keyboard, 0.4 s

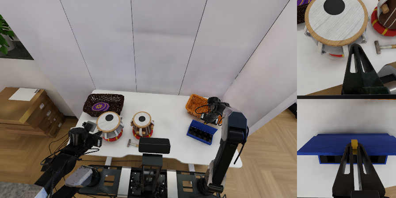R 428 812 483, 9 98 19, 90 0 -44, 8. L -252 689 334, 27 57 78, 94 0 -33, 0. Camera 928, 2 76 65, 100 -2 0

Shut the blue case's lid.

R> a9 s19 i11 l5 x4
